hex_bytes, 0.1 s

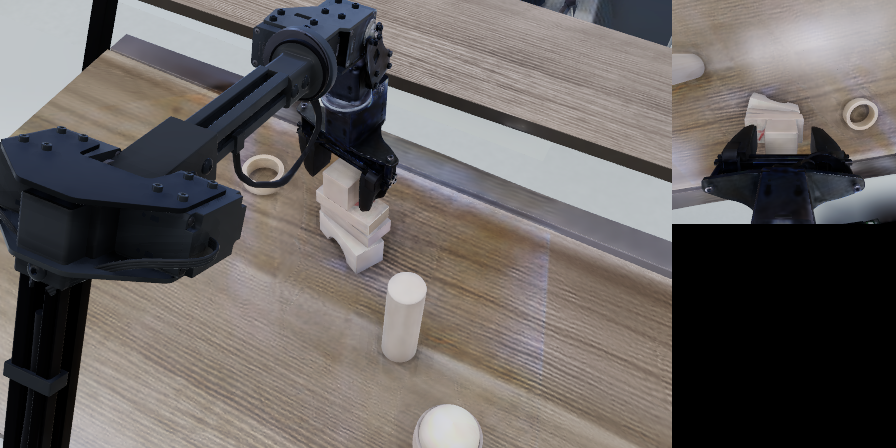R 7 508 450, 0 100 2, -76 -1 65, 52. Camera 588, 0 79 62, 100 0 0

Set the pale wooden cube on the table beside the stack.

800800800800800800B23
